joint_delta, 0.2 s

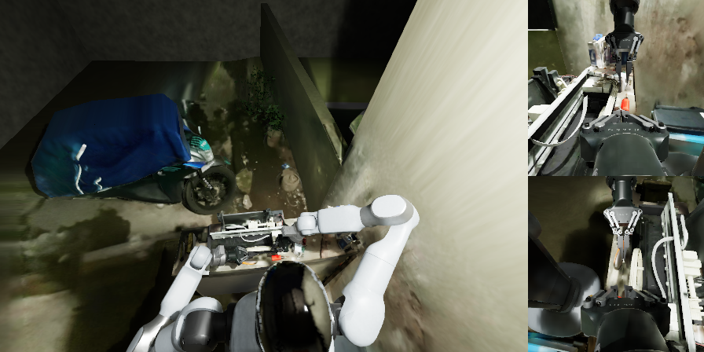R joints 52 61 -116 116 71 -9 -22, 326 -18 120, -9 50 -86, 98 18 0, 13. L joints 85 -47 -26 -115 -16 14 59, 320 63 97, 19 -88 -44, -98 -21 0, 3. Camera -46 65 1226, 62 -4 -79, -3 -100 3

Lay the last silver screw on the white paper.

R508473491502491520484499 L584509427497478461488497
